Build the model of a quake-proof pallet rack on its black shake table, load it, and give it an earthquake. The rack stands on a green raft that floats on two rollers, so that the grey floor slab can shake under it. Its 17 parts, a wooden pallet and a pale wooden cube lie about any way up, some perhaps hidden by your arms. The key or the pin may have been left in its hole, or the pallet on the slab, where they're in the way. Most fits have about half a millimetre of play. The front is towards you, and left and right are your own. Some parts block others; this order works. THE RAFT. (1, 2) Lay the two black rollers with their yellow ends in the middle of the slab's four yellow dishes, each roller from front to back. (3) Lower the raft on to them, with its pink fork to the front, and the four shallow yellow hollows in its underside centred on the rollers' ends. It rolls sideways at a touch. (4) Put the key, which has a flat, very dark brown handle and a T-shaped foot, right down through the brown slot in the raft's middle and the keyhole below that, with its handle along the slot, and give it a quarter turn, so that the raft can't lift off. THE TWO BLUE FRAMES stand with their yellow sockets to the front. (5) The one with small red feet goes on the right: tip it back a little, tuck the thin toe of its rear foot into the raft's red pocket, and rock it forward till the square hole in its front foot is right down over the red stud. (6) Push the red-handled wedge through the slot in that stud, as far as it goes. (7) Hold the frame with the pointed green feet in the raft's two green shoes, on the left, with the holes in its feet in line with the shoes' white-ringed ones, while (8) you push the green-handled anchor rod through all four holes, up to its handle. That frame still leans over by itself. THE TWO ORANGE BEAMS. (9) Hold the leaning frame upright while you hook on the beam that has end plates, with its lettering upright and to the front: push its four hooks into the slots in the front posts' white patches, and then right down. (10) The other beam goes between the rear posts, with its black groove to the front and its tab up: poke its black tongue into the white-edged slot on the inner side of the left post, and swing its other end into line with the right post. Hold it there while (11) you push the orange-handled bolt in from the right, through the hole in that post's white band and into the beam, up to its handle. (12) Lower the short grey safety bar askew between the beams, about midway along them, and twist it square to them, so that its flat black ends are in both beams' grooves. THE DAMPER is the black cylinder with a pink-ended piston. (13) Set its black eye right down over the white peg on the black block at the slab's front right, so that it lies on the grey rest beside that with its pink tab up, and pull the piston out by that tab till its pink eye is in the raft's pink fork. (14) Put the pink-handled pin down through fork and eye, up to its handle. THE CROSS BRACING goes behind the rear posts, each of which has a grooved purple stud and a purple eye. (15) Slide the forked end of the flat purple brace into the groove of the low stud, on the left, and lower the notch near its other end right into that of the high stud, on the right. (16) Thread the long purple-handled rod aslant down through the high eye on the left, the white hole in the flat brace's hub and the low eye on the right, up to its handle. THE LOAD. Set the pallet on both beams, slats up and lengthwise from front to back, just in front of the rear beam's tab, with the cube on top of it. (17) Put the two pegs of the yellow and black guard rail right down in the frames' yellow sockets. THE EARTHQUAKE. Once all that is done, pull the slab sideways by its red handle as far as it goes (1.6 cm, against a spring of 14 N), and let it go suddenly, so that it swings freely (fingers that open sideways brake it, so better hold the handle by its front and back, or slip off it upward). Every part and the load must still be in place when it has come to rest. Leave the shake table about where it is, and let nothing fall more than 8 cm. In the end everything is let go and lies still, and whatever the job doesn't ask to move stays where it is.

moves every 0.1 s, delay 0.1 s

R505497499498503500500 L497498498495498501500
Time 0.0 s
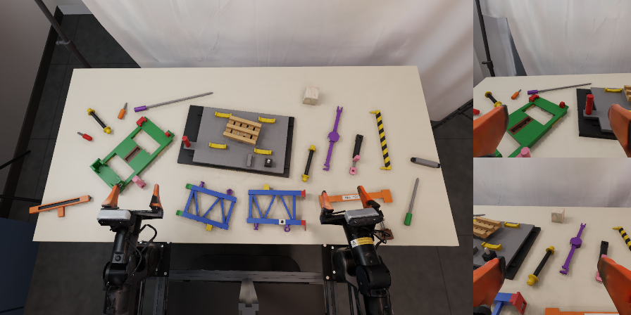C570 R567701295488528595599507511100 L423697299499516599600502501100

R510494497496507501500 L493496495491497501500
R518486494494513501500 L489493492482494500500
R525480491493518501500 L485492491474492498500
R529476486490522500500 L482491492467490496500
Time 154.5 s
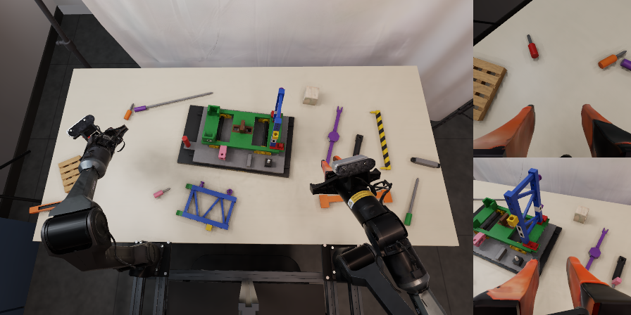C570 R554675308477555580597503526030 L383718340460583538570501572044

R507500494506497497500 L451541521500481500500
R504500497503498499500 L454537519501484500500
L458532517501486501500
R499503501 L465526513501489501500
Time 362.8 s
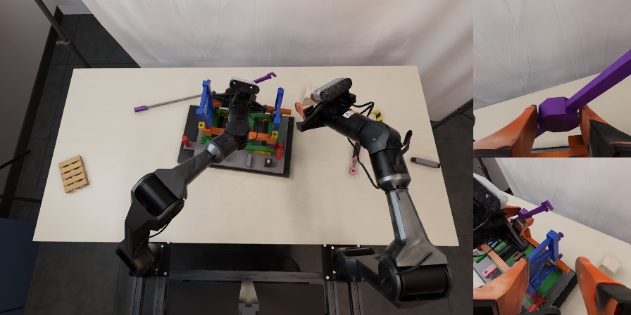C570 R539665346451555568584509553050 L495695376499546589596527487039

L505510501501500508490
L506508500502500509490
L507507499502501509490
L507507499502501509490
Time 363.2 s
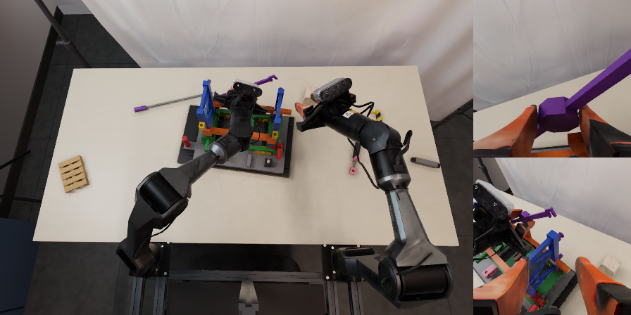C570 R539665346451555568584509553050 L495698377496545589594533488039

L505508499501500508490
L504509499501500507490
L502509498500500506490
L501509498500500506490
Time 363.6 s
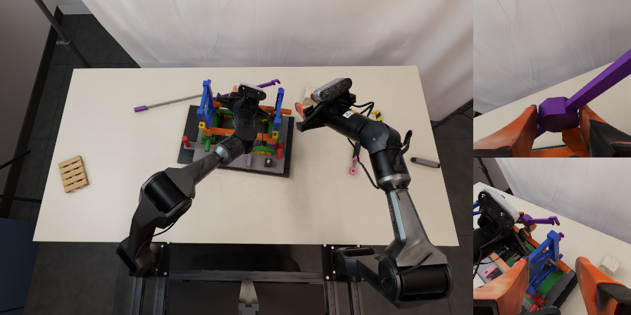C570 R539665346451555568584509553050 L496700376494543590591539487039

L501507499501500505490
L500505499502501506490
L500505500501501505490
L500504500501501504490
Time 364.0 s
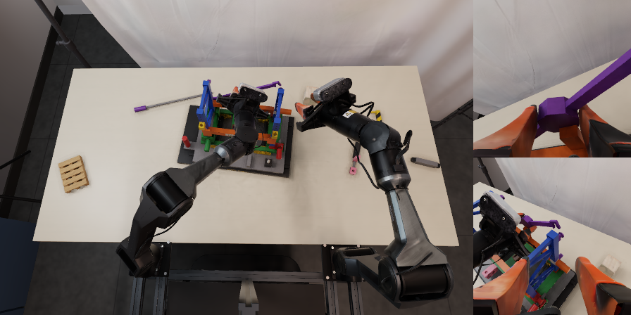C570 R539665346451555568584509553050 L497701376494542590590542487039

L501503500
L502503500
L502502500
L501502500
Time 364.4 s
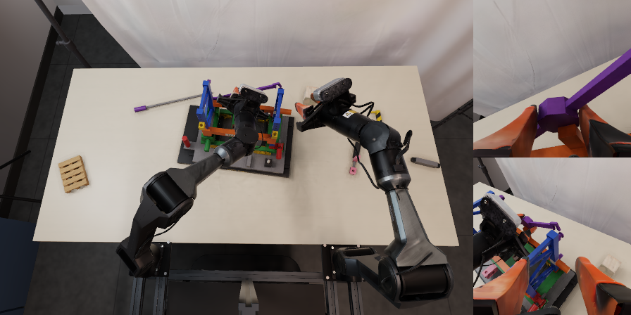C570 R539665346451555568584509553050 L497701376494542591589543486039

hold
hold
hold
hold
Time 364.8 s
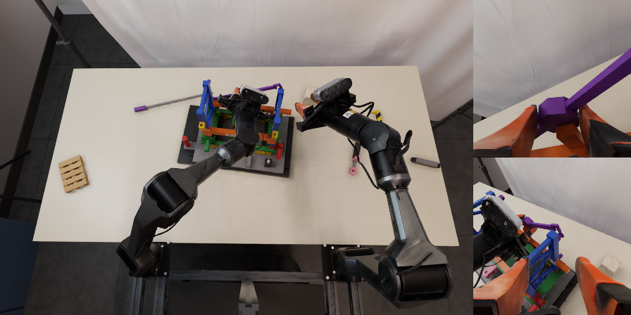C570 R539665346451555568584509553050 L497702376493542591589544486039

hold
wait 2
L501499500500500501490
L501500500501500502490
L502500500
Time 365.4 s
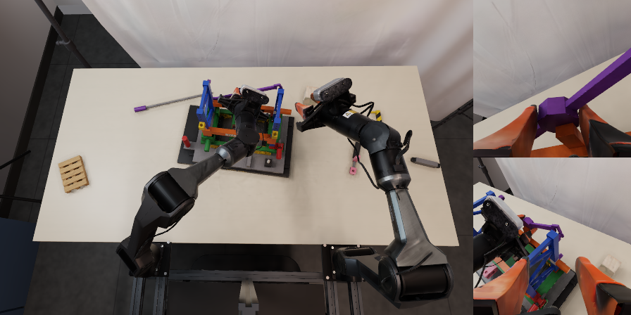C570 R539665346451555568584509553050 L497702376493541591588545486039

L502500501501500503490
L502499501501500503490
L502500501501501503490
L502500501501501503490
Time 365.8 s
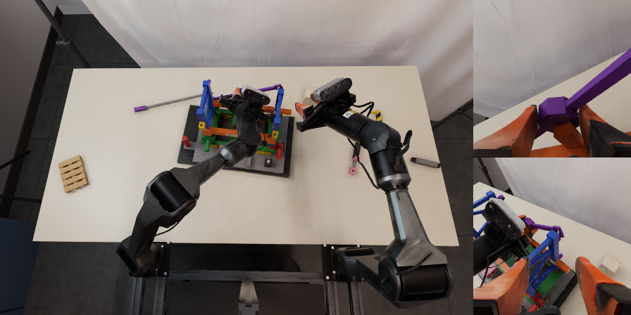C570 R539665346451555568584509553050 L497703376492541591587547487039

L502500500501501504490
L503501500501501504490
L503501500501501505490
L502502501501501506490
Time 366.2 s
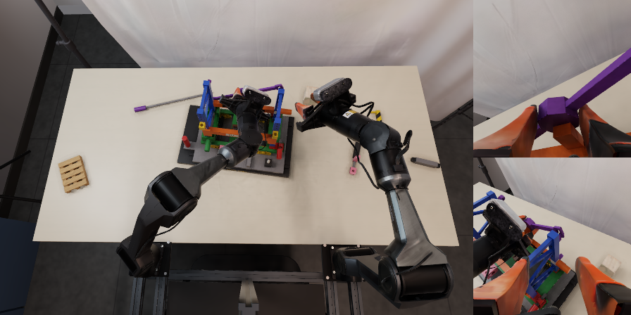C570 R539665346451555568584509553050 L498703376491540591587547488039

L501503500501501507490
L500506500500501507490
L499509499499501507490
L498509499499501508490
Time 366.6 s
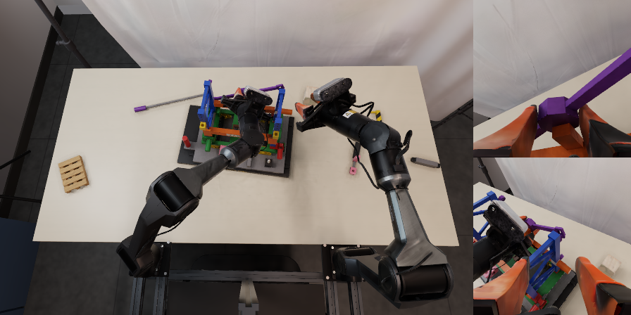C570 R539665346451555568584509553050 L498703376490540591587548489039

L498509499499502507490
L499509499499502507490
L499509499499502507490
L499509499499502507490
L499509499499502507490
L498509499499502507490
L499508499499502507490
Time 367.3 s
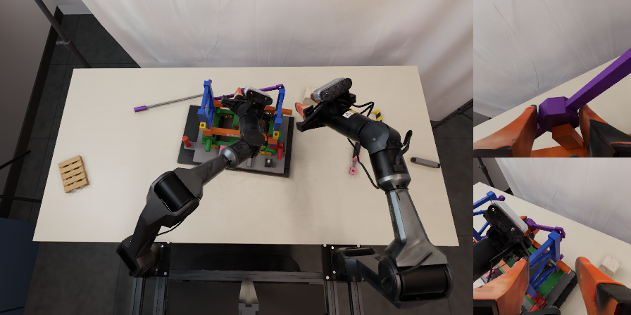C570 R539665346451555568584509553050 L498703376490539591587548489039

L499508499499502507490
L499508499499502506490
L499508499499502506490
L499507499498502506490
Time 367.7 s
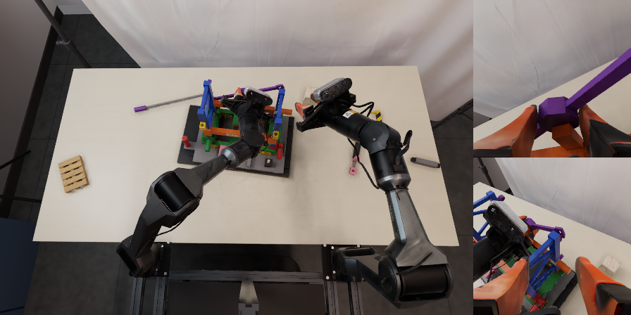C570 R539665346451555568584509553050 L498702376489538592587549490039

L499508499498502506490
L499507499498502506490
L498504499498502503490
L496500500498502501490
L496499499498502500490
L497498498498503499490
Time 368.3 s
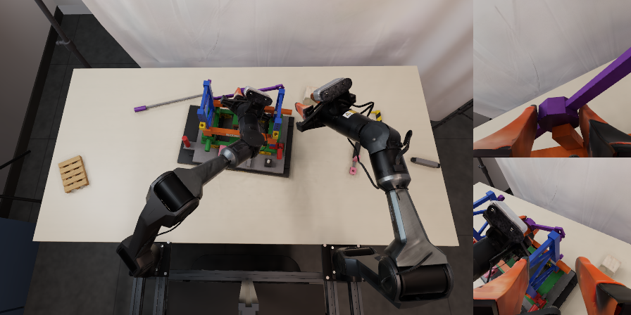C570 R539665346451555568584509553050 L498702376490539592587548489039

L497497498499502498490
L498496498499502496490
L499495499500501495490
L499490500501498491490
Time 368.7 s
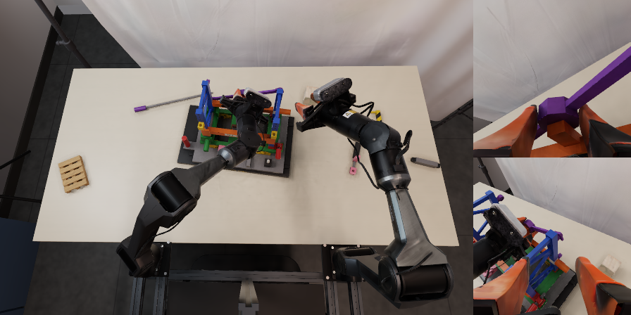C570 R539665346451555568584509553050 L497704376492540591584552484039

L500490500501498491490
L500490500500498491490
L500490500500498491490
L500490500500498491490
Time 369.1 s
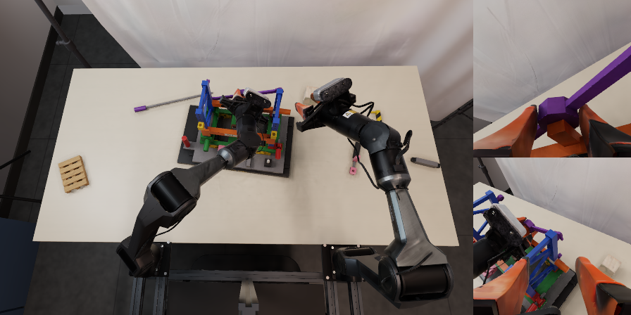C570 R539665346451555568584509553050 L497704376492540592584552484039

L499490500501497492490
L500490500501497492490
L499491500501497493490
L500492500501498493490
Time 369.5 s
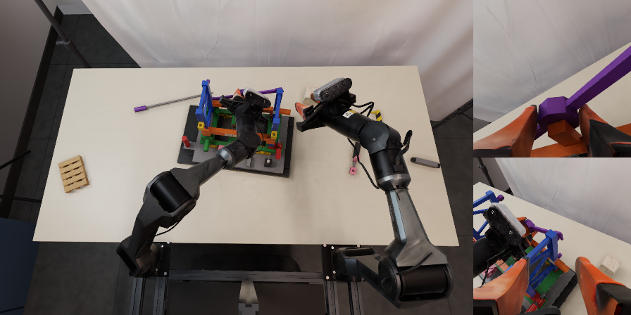C570 R539665346451555568584509553050 L498704376493540591585551484039

L500493500501498495490
L499496500501498497490
L499497500
L499498501
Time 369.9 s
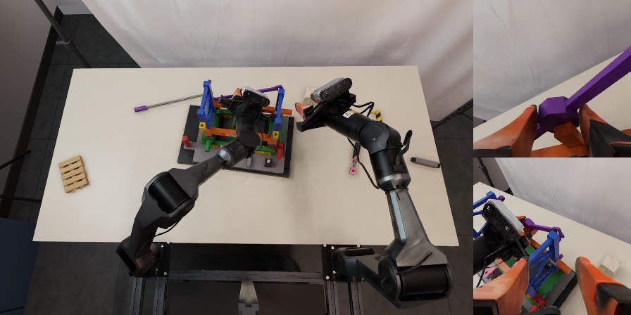C570 R539665346451555568584509553050 L498702375494540591587547485039

L499498500
hold
hold
hold
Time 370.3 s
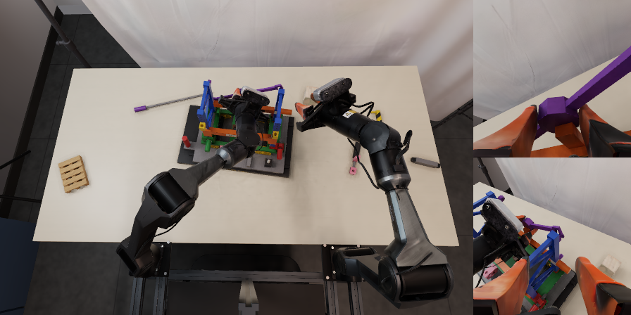C570 R539665346451555568584509553050 L498702376494540591588546486039

hold
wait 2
L500503500500500502490
L501506499500500503490
L501508499500500504490
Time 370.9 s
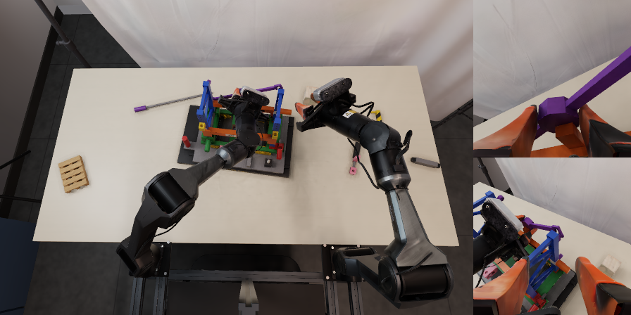C570 R539665346451555568584509553050 L497702376493540591588546487039

L500508499500499504490
L501509499500500504490
L502510499501500505490
L503508500501501505490
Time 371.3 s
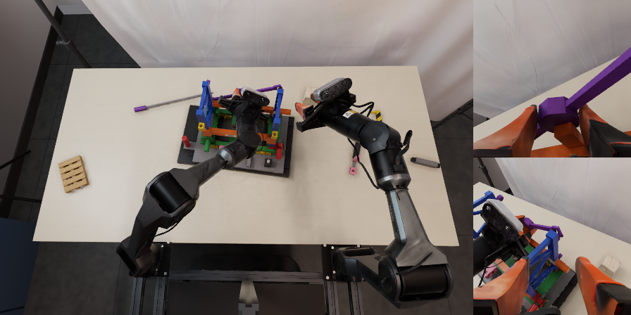C570 R539665346451555568584509553050 L497702376492539592587547488039

L504506501501501505490
L504505501501501505490
L504505501501501506490
L504506501501501506490
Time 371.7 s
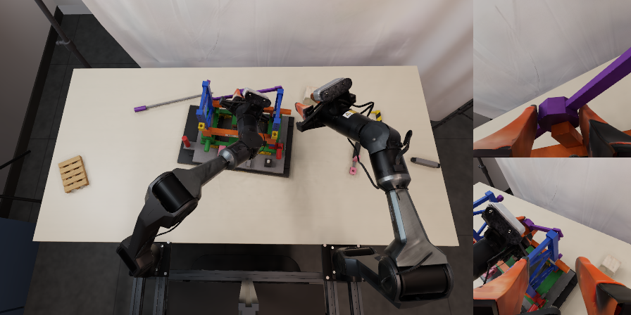C570 R539665346451555568584509553050 L497703376490538592586549489039

L504507501501502507490
L502507501500502506490
L501507501500502506490
L501506501500502505490
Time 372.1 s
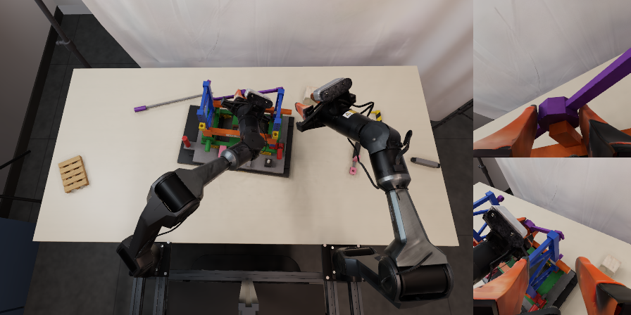C570 R539665346451555568584509553050 L498703375489537592586551490039

L501505501500502504490
L501505501500502504490
L501505501500502504490
L501505501500502504490
L501504501500501503490
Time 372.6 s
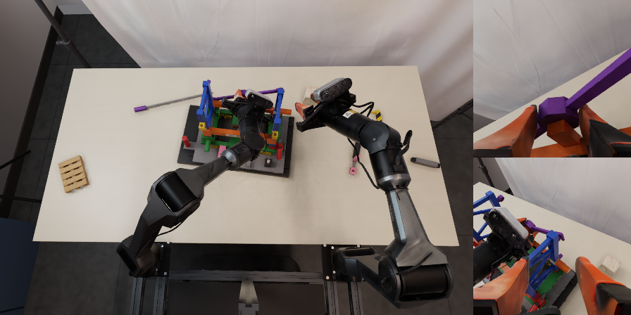C570 R539665346451555568584509553050 L498704375489537592585552489039

L501503500
L501503500
L501503500
L500503500
L500503500
L500503500
L500503500
L500502500
L500502500
L500502500
L500502500
L500502500
L499502500
L500502500
L500502500
hold
L500502500
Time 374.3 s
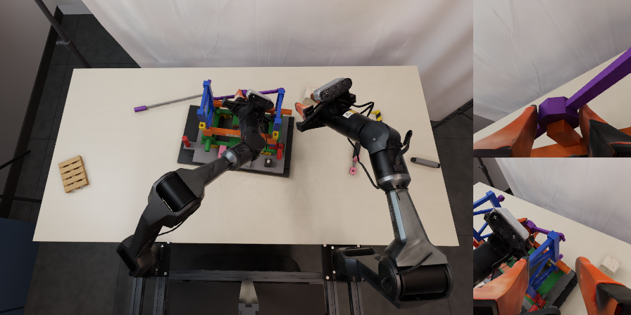C570 R539665346451555568584509553050 L499704376489536593584553489039

hold
hold
L500500500
L500499500500500500490
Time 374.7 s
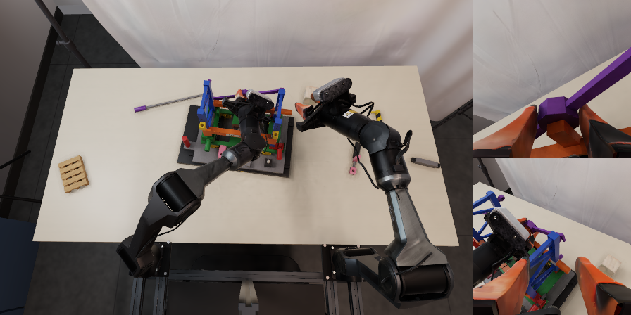C570 R539665346451555568584509553050 L499704376489536593584553489039

L500499500500500500514
L500499500500500499514
L500499500500500499511
L500496499501497489500
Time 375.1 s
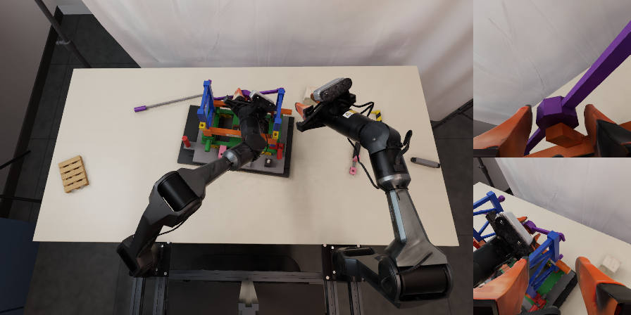C570 R539665346451555568584509553050 L499704376489535593576563485050

L500497498500495485500
L500497498500495485500
L500497499500496487500
L500497499500497489500
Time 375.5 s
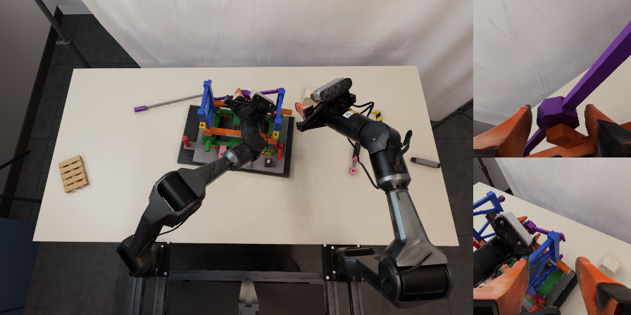C570 R539665346451555568584509553050 L498705376489535593578561486051

L500497499501498491500
L501497500501499494500
L501496500501499496500
L502496501
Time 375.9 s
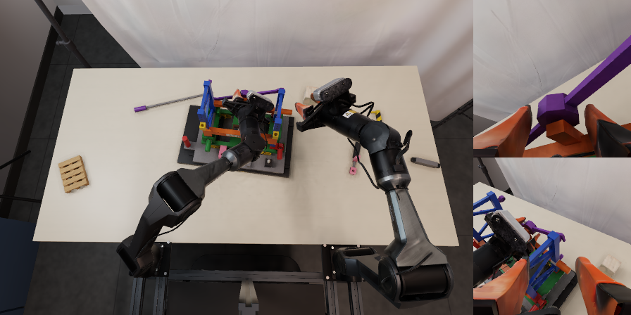C570 R539665346451555568584509553050 L498705375489536593583555488051

L501496501
L501496501
L501496501
L501497501
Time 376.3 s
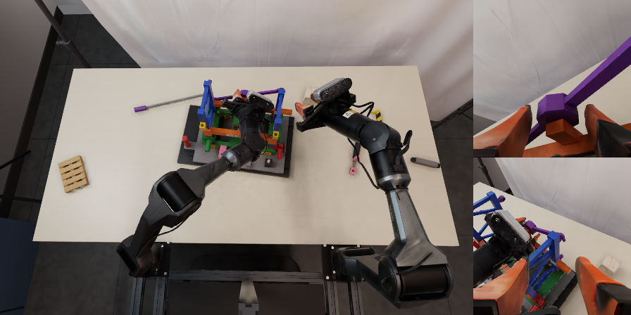C570 R539665346451555568584509553050 L498705375489536593583555488051

L501497500
L501498500
hold
hold
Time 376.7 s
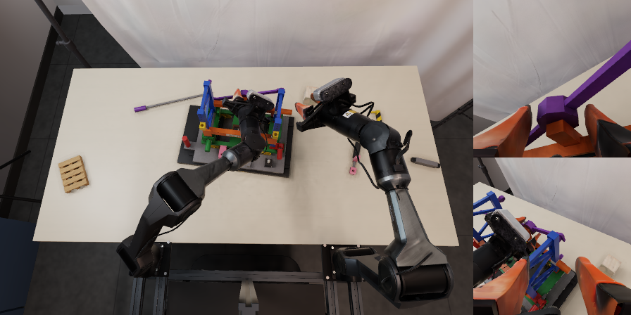C570 R539665346451555568584509553050 L499704376489536593583554489051

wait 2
L498497491499500500500
L497495482498499499500
L496492476499498499500
L498491474499498498500
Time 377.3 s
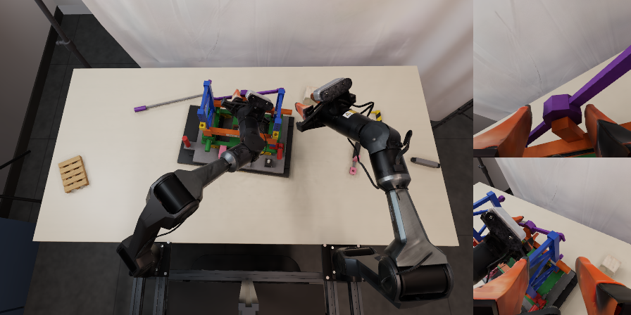C570 R539665346451555568584509553050 L498702373489536592584553489051

L490479486501494494512
L482468498502490489512
L470458506502485484506
L460451511502481481500
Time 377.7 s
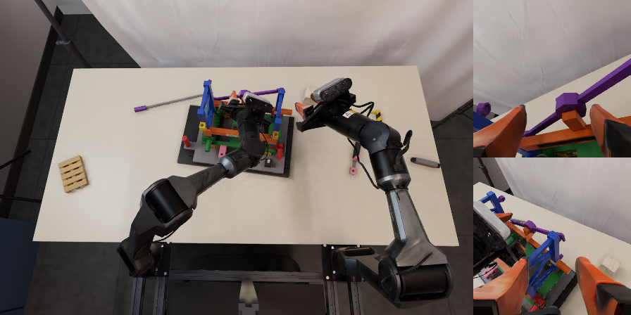C570 R539665346451555568584509553050 L496694369487536592589546494062

L450454512500478478500
L446460512498477476500
L443473511495476473500
L443482510492476472500
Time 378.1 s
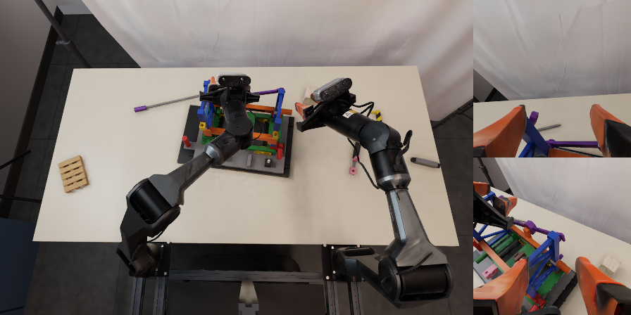C570 R539665346451555568584509553050 L482678373476540588596521517062

L444499509489476471500
L446511509487477470500
L450523509485478470500
L453530509484479469500
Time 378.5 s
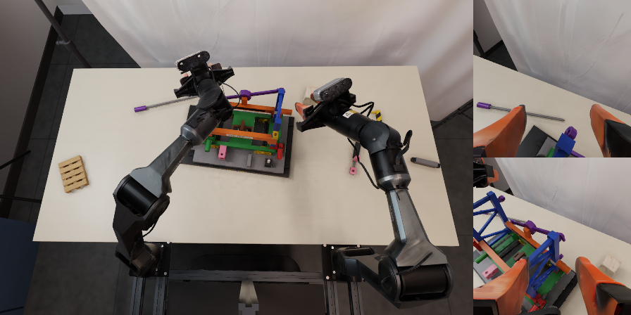C570 R539665346451555568584509553050 L464675377469558575589490544062

L458539509483480469500
L461546510483480468500
L464550510484480468500
L466551509484480468500
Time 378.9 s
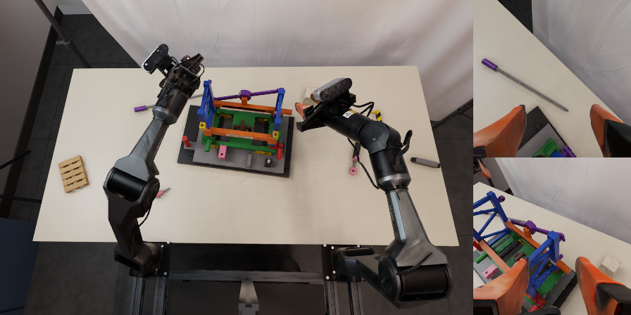C570 R539665346451555568584509553050 L450683380476577559570472565062

L466551508485480468500
L467551508486479469500
L466551507487478469500
L465550506487478469500
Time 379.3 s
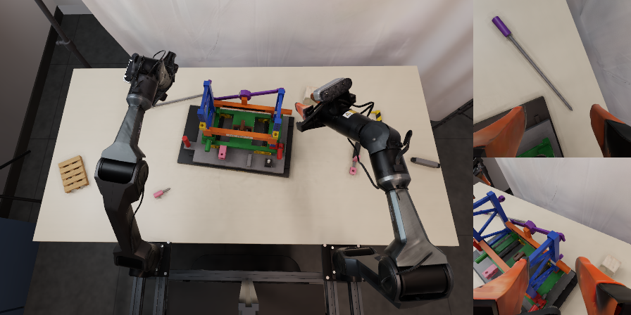C570 R539665346451555568584509553050 L436699383496592540536464586062

L464549505488477468500
L463547504489476468500
L461547503490475469500
L460546501491474470500
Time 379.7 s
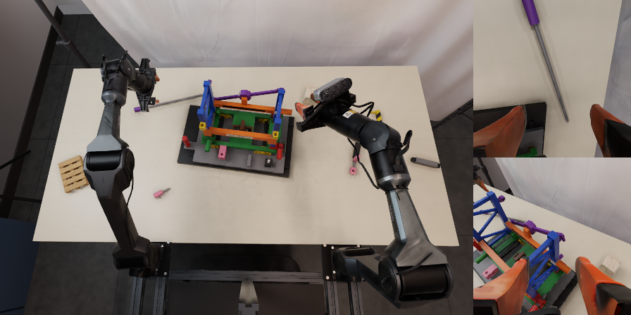C570 R539665346451555568584509553050 L422713385519593531498469595062

L459544500492473471500
L458543500493472471500
L460540499493473474500
L463537498494475476500
